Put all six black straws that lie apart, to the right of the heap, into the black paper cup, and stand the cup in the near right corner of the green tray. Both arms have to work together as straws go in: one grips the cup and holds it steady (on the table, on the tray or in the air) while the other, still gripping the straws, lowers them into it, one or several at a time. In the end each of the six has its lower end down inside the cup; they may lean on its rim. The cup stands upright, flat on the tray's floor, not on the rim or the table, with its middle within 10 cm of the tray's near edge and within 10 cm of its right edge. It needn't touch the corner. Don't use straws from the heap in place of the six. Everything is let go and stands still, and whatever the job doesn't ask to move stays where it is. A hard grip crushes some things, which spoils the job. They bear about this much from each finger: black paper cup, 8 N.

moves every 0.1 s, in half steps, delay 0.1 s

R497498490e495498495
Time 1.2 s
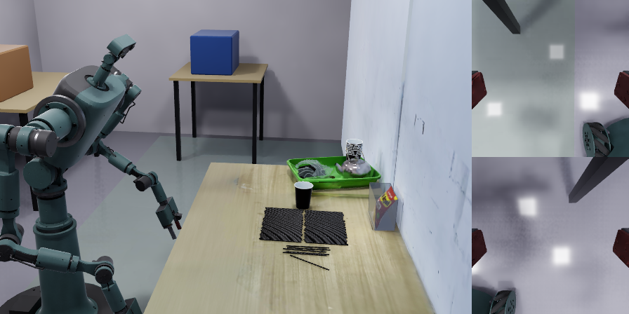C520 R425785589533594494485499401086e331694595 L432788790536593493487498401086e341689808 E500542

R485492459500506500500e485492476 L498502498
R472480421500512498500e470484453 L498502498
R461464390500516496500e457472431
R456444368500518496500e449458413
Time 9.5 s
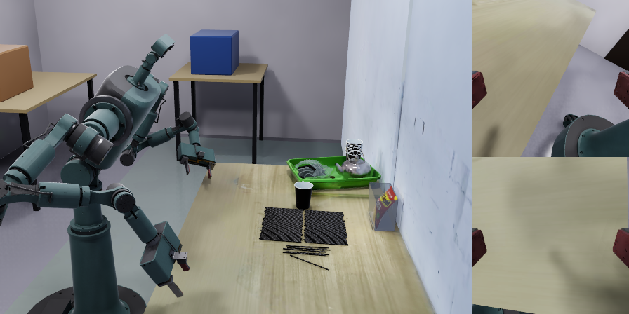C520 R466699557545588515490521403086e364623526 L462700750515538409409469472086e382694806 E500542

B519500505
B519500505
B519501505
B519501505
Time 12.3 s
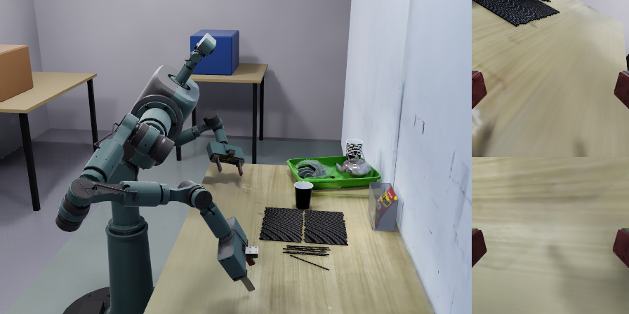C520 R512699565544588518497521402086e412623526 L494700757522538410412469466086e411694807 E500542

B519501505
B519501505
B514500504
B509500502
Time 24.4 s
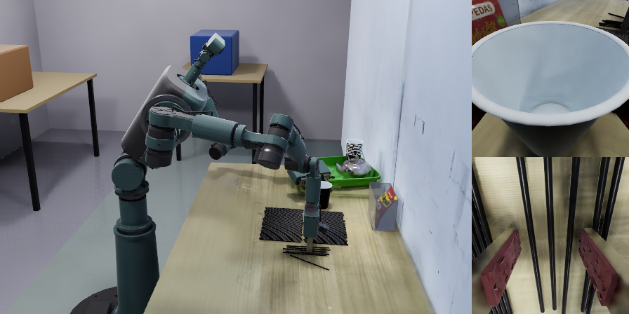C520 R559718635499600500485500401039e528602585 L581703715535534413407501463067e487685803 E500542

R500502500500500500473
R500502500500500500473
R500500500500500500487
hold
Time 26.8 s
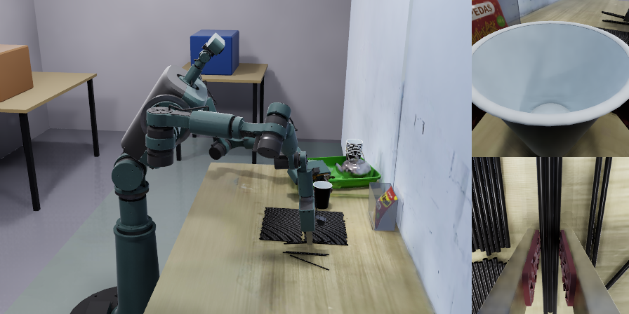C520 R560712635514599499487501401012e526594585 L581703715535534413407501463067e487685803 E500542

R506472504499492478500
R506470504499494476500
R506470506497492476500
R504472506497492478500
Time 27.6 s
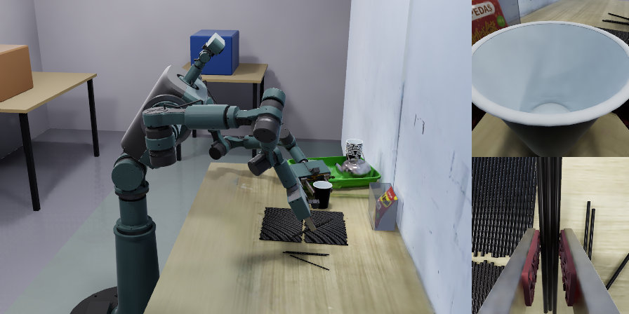C520 R562700638548588500497502400012e523585585 L581703715535534413407501463067e487685803 E500542

R506472504497494478500
R504472504497494478500
R502486504498496488500
hold
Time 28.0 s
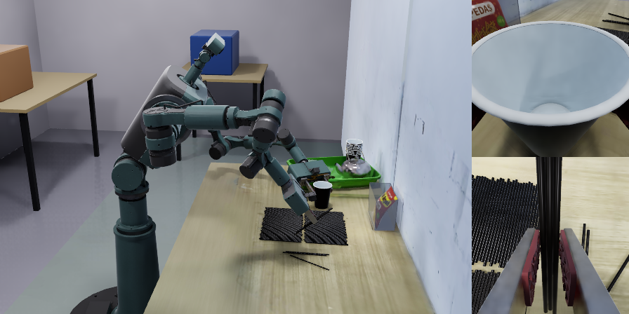C520 R563694639561580501501500400012e523586585 L581703715535534413407501463067e487685803 E500542

hold
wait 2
R504498506502498498500e500502498
R517492529506494494500e504506502
R534488557510486488500e508512510
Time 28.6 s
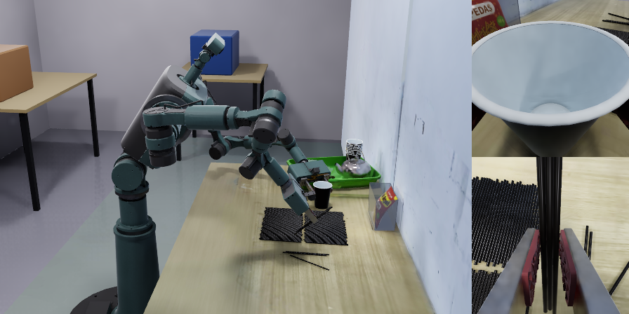C520 R564694640562578502503501400012e524587585 L581703715535534413407501463067e487685803 E500542

R545480582513478482500e512518514
R551472602515474480500e513524518
R552466620517470479500e515528523
R548460630519466475500e515532527
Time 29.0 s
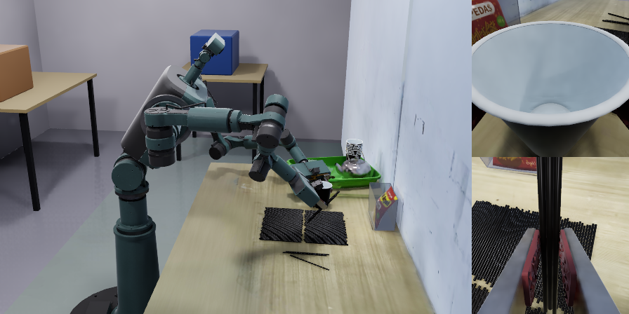C520 R575688659570568521520510402012e526591588 L581703715535534413407501463067e487685803 E500542

R538458631519464475500e515536527
R530456631515464474500e515538527
R522456627513464472500e513540528
R512458616511464472500e511540528
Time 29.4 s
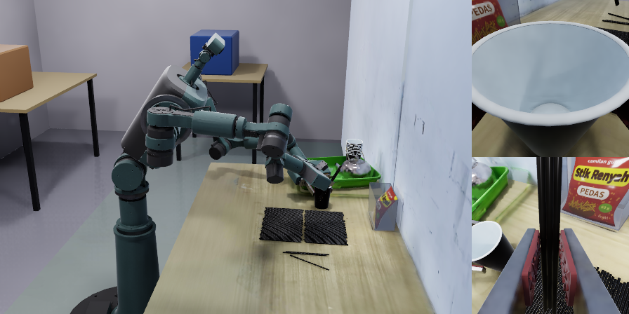C520 R583679687573549548548515413012e529598594 L581703715535534413407501463067e487685803 E500542

R505464604509466474500e509538526
R499470592507470476500e507536526
R495478578503474478500e505534522
R496486562501478482500e503528520
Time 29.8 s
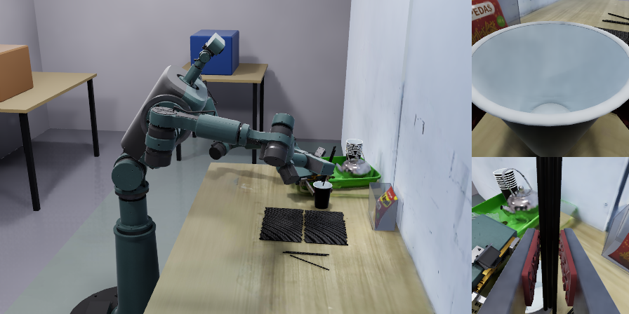C520 R584671709566532568570508429012e531606599 L581703715535534413407501463067e487685803 E500542

R499492546500484486500e503522516
R497494532498488490500e502518512
R497498518498494494500e502510506
R500500506e500504504
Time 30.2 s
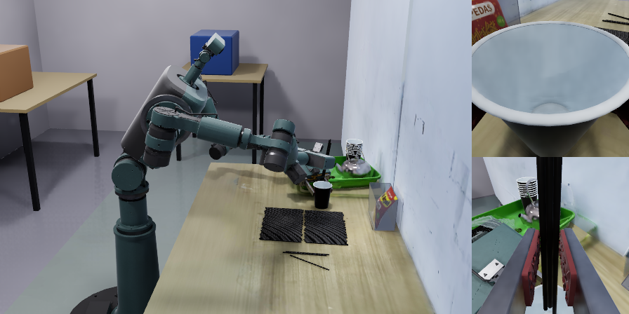C520 R584669718561526575578501437012e532611602 L581703715535534413407501463067e487685803 E500542

hold
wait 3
R504538500e500536504
R504614500e498598514
R496634500e493610518
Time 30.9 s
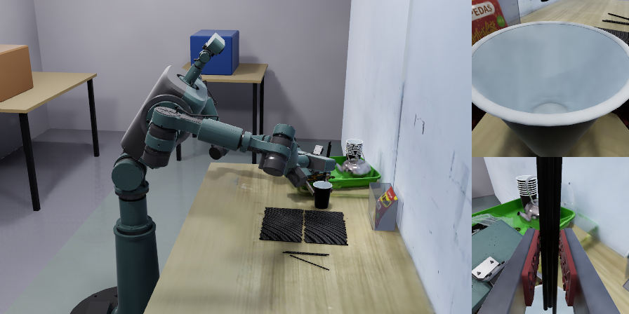C520 R585676719561525575578500437012e532616603 L581703715535534413407501463067e487685803 E500542

R492570500e494556510
R494514502
hold
hold
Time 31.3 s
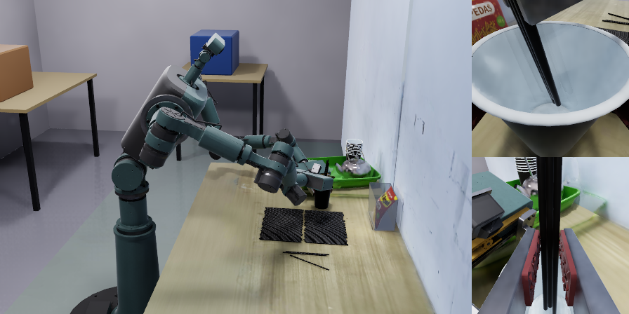C520 R583690719560526575578500437012e531628605 L581703715535534413407501463067e487685803 E500542

hold
R500510500
R500520500
R500516500
R500510500
R500506500500500500511
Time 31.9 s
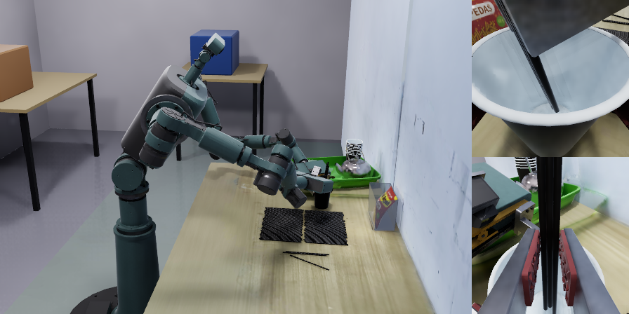C520 R584692719560526575578500437012e530630606 L581703715535534413407501463067e487685803 E500542

R500502500500500500511
hold
hold
hold
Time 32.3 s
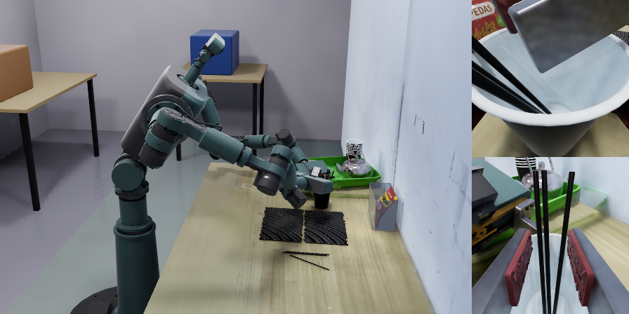C520 R584693719560526575578500437023e530631606 L581703715535534413407501463067e487685803 E500542

hold
R494494494
R488486486
R486482486500500500532
R490480486500500500532
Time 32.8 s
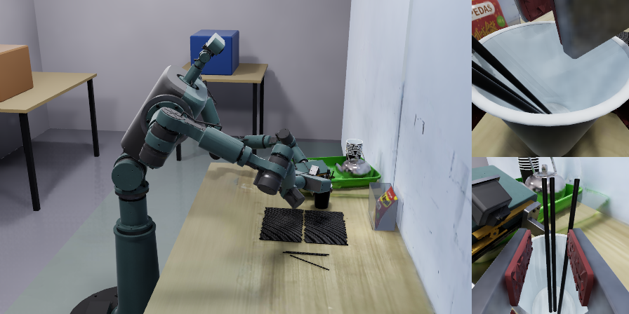C520 R581691718560526576578501438030e531629604 L581703715535534413407501463067e487685803 E500542

R490478486500500500517
R490480486
R490480486500500500531
R490480486500500500531
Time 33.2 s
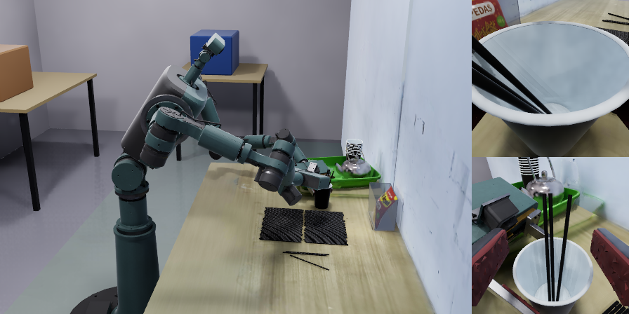C520 R579687715560526576578501438062e531625601 L581703715535534413407501463067e487685803 E500542

R492478486500500500517
R492480488
R496490494
hold
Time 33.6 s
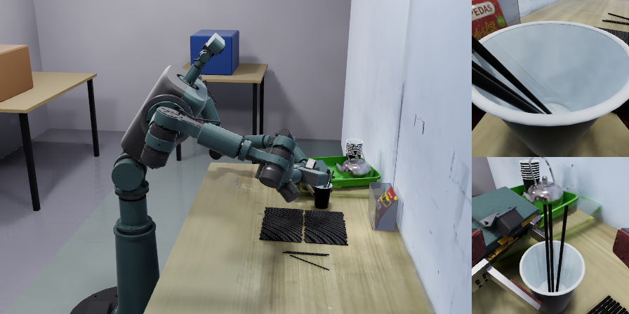C520 R577683712560526576578501438086e531621598 L581703715535534413407501463067e487685803 E500542

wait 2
R502500498e500500500
R508500494500502500500e500498498
R516502487498506502500e500498498
R523504479496510504500e500496496
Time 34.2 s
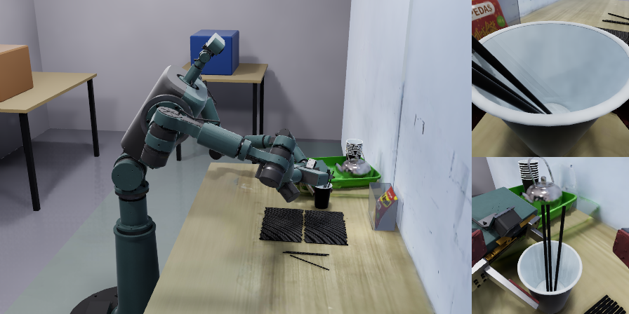C520 R578683711561526575578501437086e531621597 L581703715535534413407501463067e487685803 E500542

R529504473496512504500e500494494
R535504465496516504500e500492494
R539506459496518506500e500490492
R544508451494520508500e500488490
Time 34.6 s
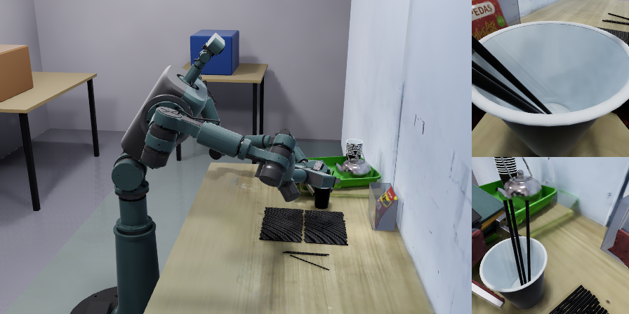C520 R585684704568531567570501429086e531619596 L581703715535534413407501463067e487685803 E500542

R546512443492522508500e498486488
R546514437494524510500e498486488
R544516429492524512500e498484486
R543518423490526514500e499482484
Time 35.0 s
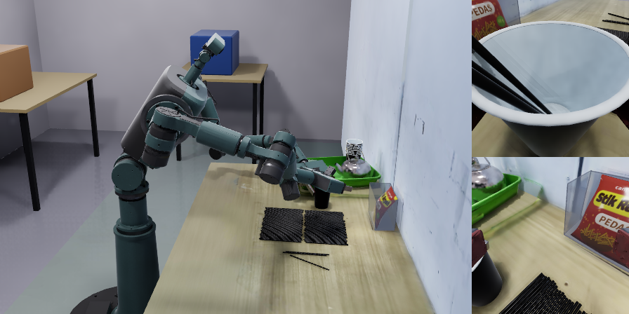C520 R595687692575539553557501418086e531616594 L581703715535534413407501463067e487685803 E500542

R539520419491528516500e498482486
R533522415491528516500e497482484
R527524409489528518500e497480484
R519526409489526520500e497480482
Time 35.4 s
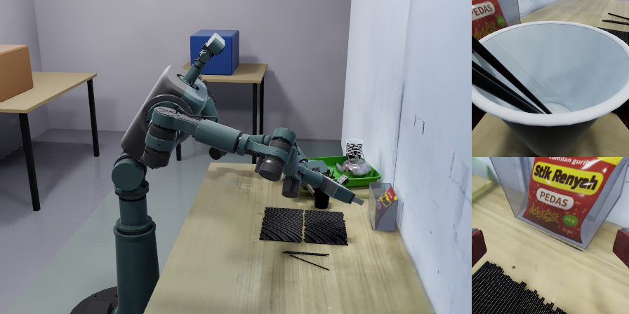C520 R603691674579552533539499408086e530613590 L581703715535534413407501463067e487685803 E500542

R511526406491528522500e495480482
R501526408491528522500e495480484
R493528410491526524500e495480484
R485530413493524526500e495480482
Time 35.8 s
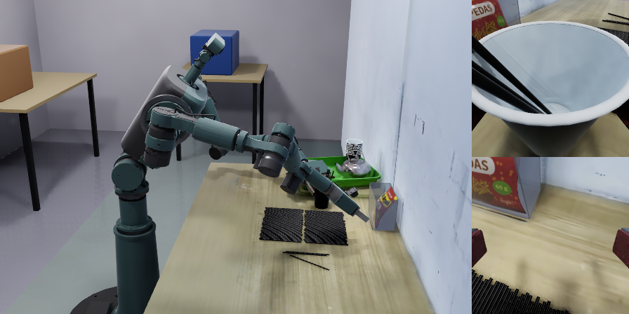C520 R604698653573567513520497402086e529608587 L581703715535534413407501463067e487685803 E500542

R477528417495524526500e493480482
R468526423495524528500e493480484
R460524429497522528500e493480484
R452522436499522528500e493480482
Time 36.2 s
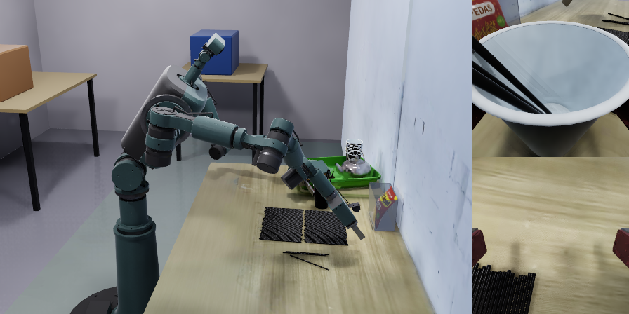C520 R598704636559581498503495400086e528604583 L581703715535534413407501463067e487685803 E500542

R450520444499520528500e493482484
R446518452501518528500e493482484
R443514460503516528500e491482484
R443512470505516526500e492484486
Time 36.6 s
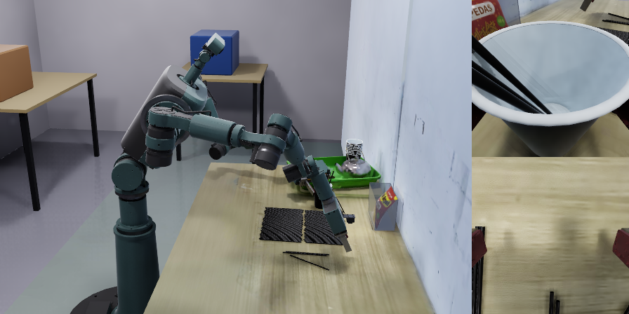C520 R586708624539592490491494401086e526600580 L581703715535534413407501463067e487685803 E500542

R441508478507516524500e492484486
R443504482507512524500e492484486
R446504488507512522500e492486488
R450502492507512520500e494488490
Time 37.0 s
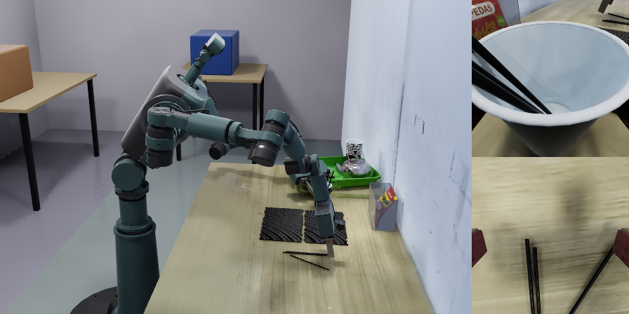C520 R573710620520598492482496402086e524597577 L581703715535534413407501463067e487685803 E500542

R454498498507508518500e494490490
R460496501507508516500e494490490
R466496501508508512500e494492492
R472496503506506510500e496492494
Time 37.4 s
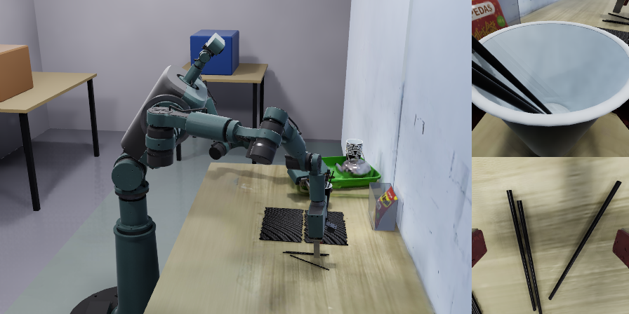C520 R563710619506600497476498403086e523595575 L581703715535534413407501463067e487685803 E500542

R478498503504504508500e498496498
R486498504504502506500e498496498
R492498502e498498498
Re500500498
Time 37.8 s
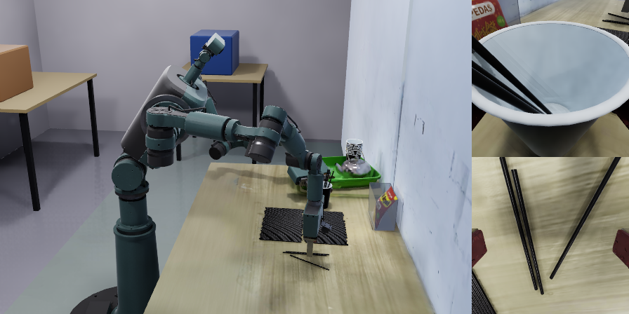C520 R559709620500600500474500404086e522594574 L581703715535534413407501463067e487685803 E500542

hold
hold
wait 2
R500512500500504500493
R500524500500506500493
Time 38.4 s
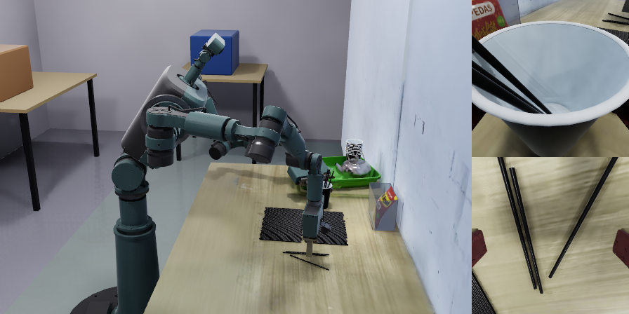C520 R559709620500600500473500404084e522594574 L581703715535534413407501463067e487685803 E500542

R498528500
R498528500500504500500
R500516498
R500512500
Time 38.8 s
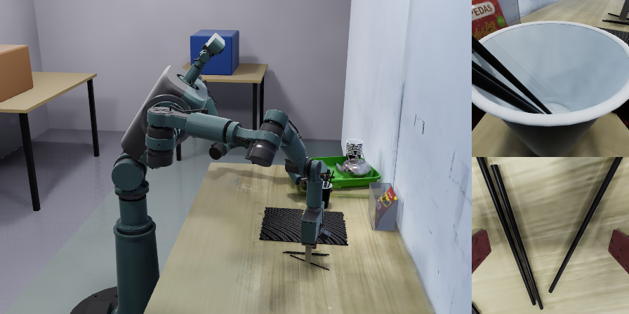C520 R558715619500600500469500405080e523597574 L581703715535534413407501463067e487685803 E500542

R500516500
R500514500
R500510500
R500508500
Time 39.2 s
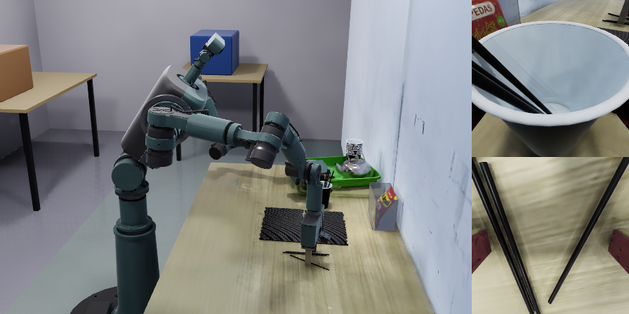C520 R558717619500600500469500405080e524598575 L581703715535534413407501463067e487685803 E500542

R500506500
R500502502500500500460
R500500500500500500460
R500500500500500500460
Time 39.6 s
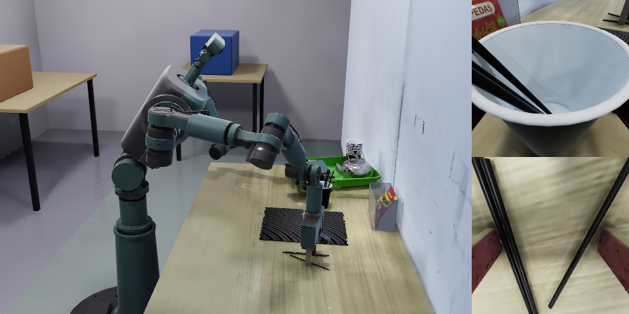C520 R558718619500600500469500405056e524599575 L581703715535534413407501463067e487685803 E500542

R502500500500500500465
R500500500500500500478
R500500500500500500492
hold
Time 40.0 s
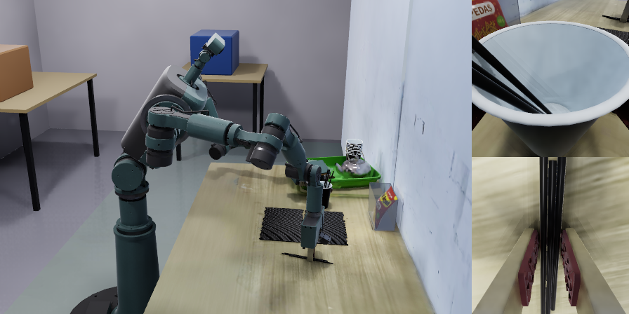C520 R559718619500600500469500405014e524599575 L581703715535534413407501463067e487685803 E500542

hold
hold
hold
R500500500500500500507
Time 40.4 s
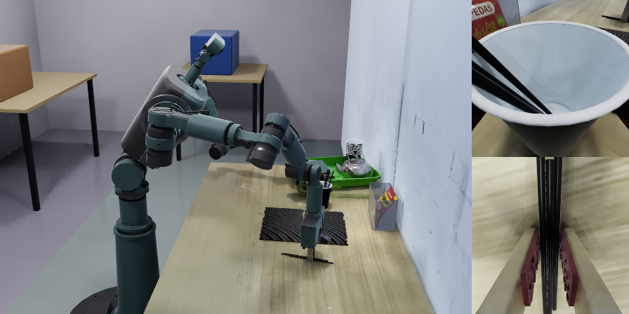C520 R559718619500600500469500405013e524599575 L581703715535534413407501463067e487685803 E500542

R500502500500500500507
R500502500500500500493
R500500500500500500490
hold
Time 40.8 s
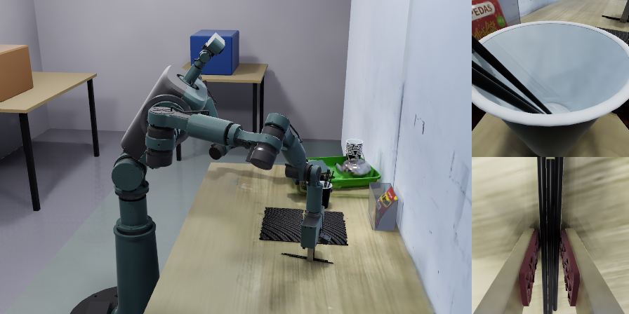C520 R559718619500600500469500405013e524599575 L581703715535534413407501463067e487685803 E500542

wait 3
R500498500
R500496500
R500490500
R502484500
R502478502498496490500
